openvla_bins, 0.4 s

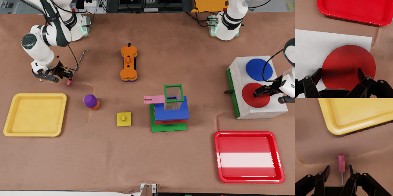R -495 -123 1100, 2 36 93, -97 -23 11, 54. L 592 -15 933, -14 36 92, -98 7 -17, 88. Camera 1039, -2 -35 -93

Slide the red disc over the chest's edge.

128 128 128 128 128 128 159 116 129 128 128 128 128 255
